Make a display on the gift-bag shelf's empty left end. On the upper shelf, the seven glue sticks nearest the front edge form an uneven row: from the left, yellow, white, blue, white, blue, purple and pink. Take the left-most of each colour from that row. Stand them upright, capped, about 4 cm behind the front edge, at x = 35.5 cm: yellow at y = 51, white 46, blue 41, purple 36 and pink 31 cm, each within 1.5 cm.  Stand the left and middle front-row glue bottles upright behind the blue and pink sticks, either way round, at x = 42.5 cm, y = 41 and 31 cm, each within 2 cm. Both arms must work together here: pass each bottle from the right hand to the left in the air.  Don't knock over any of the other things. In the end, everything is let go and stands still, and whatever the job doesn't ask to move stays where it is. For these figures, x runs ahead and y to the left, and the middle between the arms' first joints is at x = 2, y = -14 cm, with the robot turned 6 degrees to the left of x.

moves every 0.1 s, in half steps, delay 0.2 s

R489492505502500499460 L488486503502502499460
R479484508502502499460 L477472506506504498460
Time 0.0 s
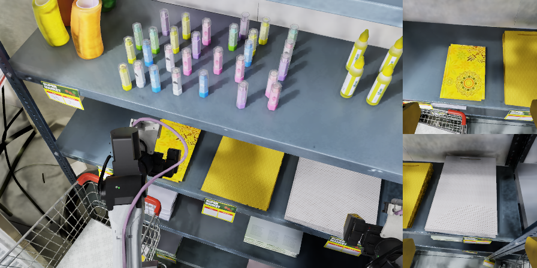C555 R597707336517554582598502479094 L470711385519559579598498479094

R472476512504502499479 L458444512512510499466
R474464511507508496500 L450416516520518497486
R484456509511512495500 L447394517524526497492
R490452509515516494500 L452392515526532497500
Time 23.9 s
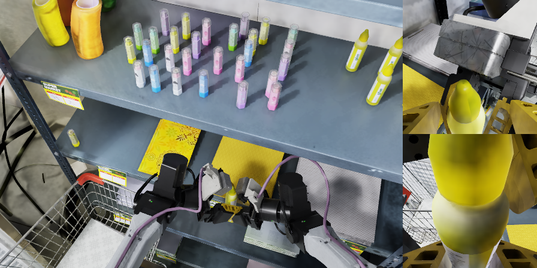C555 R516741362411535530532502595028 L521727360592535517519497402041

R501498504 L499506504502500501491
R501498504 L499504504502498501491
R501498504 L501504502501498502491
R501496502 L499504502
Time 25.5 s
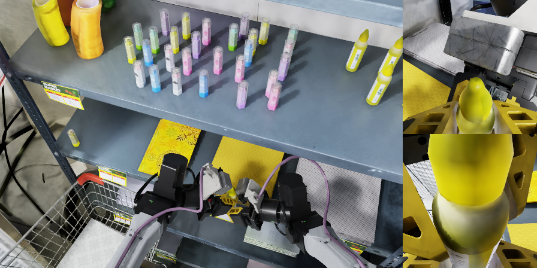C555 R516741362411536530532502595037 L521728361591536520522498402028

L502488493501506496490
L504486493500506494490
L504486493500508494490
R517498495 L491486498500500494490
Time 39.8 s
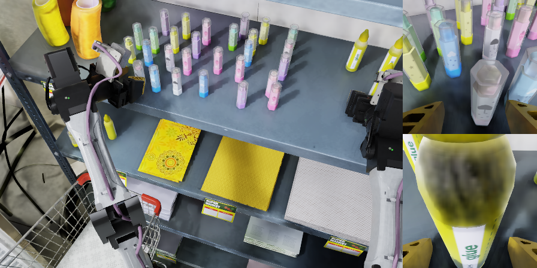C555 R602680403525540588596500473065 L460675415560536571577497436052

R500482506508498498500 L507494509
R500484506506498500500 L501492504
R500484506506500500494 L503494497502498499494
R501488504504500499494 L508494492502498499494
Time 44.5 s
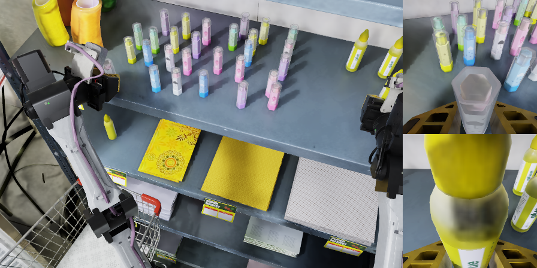C555 R596665385521532592597501477028 L447666403550536579585496448023

R413516375492464500490 L471524454505482503490
R418522384489466499490 L480538479505486505490
R424530399487468499490 L479540493508488506490
R432556426483468499490 L482546501508490508490
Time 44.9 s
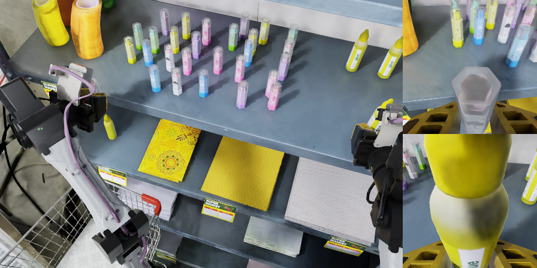C555 R583662363506529596600501493028 L441671393540537584591494459023

R436574441481468499490 L478548504508488508490
R439592461481466499490 L477556506507486509490
R440600477485464498490 L474564509507482509490
R442610493487462497490 L470570511507480510490
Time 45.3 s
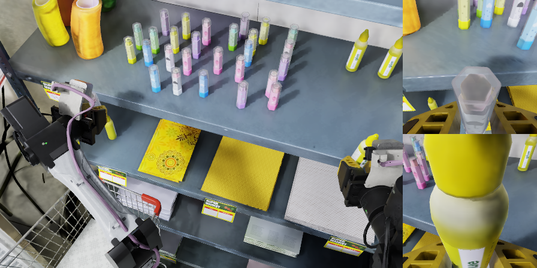C555 R572667348490530595599500510028 L440682393538536585592493462023

R438604501496460499490 L468574511507478510490
R435598504502456499490 L464578512508478512490
R431592505506454500490 L460582513508476512490
R427592506506450500490 L457584516508476512490
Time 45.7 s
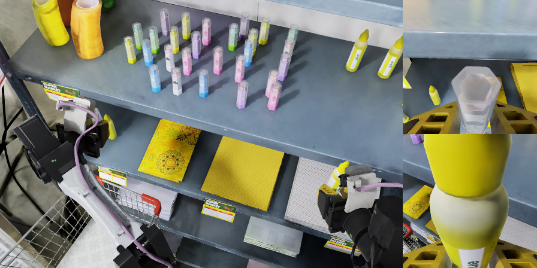C555 R564687345474537589596502527028 L437698394532537587595492469023

R422592509508448500490 L455584519508474512490
R415590515508446500490 L453580526510474512490
R410588519509444502490 L452576530510474514490
R408578528511444501490 L451568539510474514490
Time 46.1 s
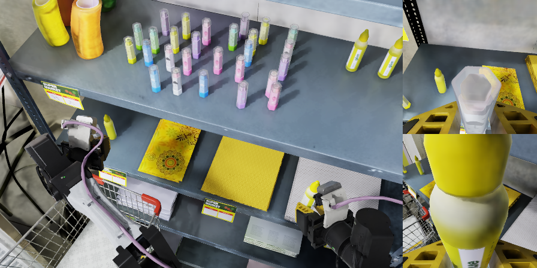C555 R554706345454538580587503549028 L433716395523539589597491479023

R408572534511446503490 L450566545510474514490
R404566543511446503490 L448570552510474512490
R403564548509446504490 L445572555509474510490
R403558548511446503490 L441568562509472510490
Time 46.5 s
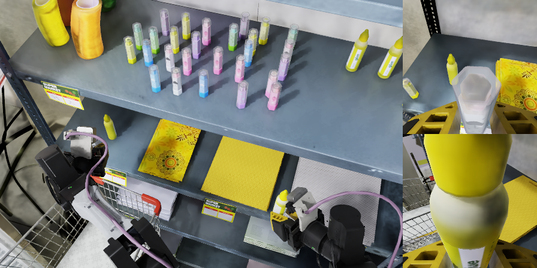C555 R542720349436539567573503568028 L428729399514539591599494487023

R407554545514448504490 L437564572510472512490
R411550537514448506490 L433564581510470512490
R414546532514450506490 L429564588511468511490
R428534524514458506490 L424562594511466511490
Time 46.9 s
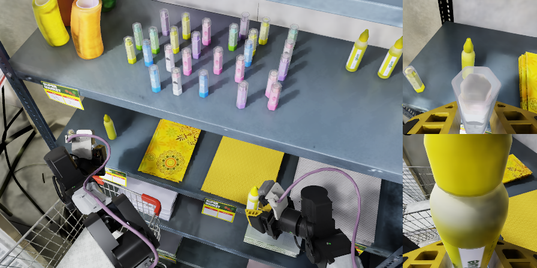C555 R527735358421541545552506585028 L420747410505541591600494498023

R439524519514464506490 L420550599514466513490
R460498511515476508490 L424524594517468516490
R473484508514482506490 L431512581519470516490
R484484500510488506490 L448508558516476514490
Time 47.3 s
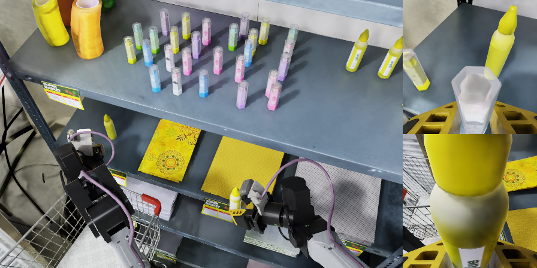C555 R519743361414540534539506592028 L413763421495544590599493508023

R487490497505490503490 L458514543513480511490
R489496497501492502490 L472524525510486507490
R489498497499494502490 L480530516510488507490
R491502498 L487524512510492506490
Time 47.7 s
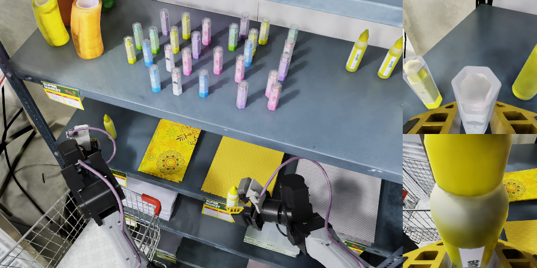C555 R517741362413536532535501594028 L406769430486541590599497517023

R495506497 L490516509510492507490
R498504499 L492502508508494506490
L495502505505494505490
L497502503502494501490
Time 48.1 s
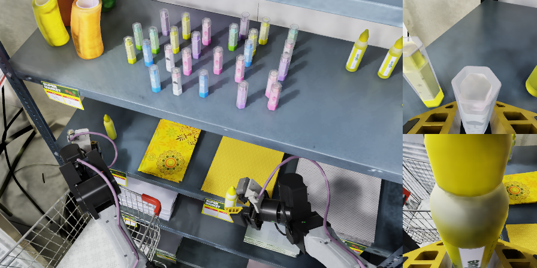C555 R516741362411535530533502594028 L405774431484537591598498518023

L497502503502494501490
L499502502502494501490
L499502502502494501490
hold
